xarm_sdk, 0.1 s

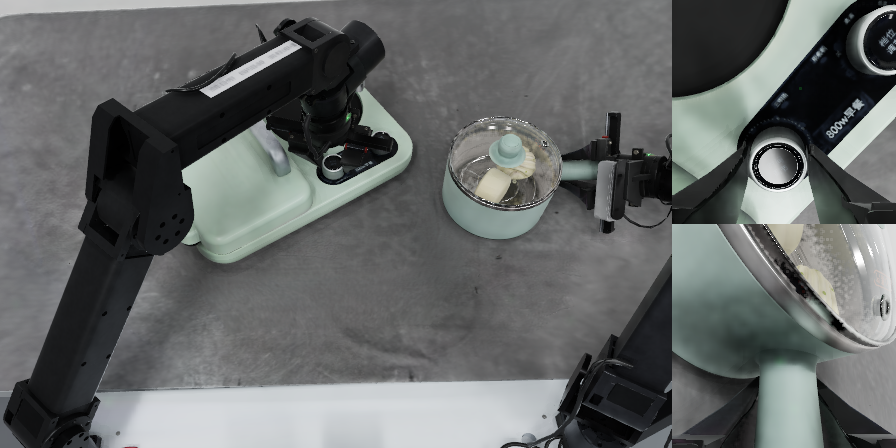R 374 -355 47, 51 70 -50, 69 2 73, 27. L 379 -21 74, 14 -6 -99, -32 -95 1, 33. Camera -158 -13 752, 54 -1 -84, -4 -100 -1
right.set_servo_cartesian([374.1, -354.5, 46.7, 124.2, -28.4, 126.2])
right.set_gripper_position(267)
left.set_servo_cartesian([378.9, -21.3, 73.8, 179.2, -9.1, -18.5])
left.set_gripper_position(322)

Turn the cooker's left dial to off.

right.set_servo_cartesian([367.7, -354.8, 41.9, 125.2, -30.0, 126.3])
right.set_gripper_position(497)
left.set_servo_cartesian([382.0, -20.1, 74.8, 179.7, -9.7, 3.8])
left.set_gripper_position(203)
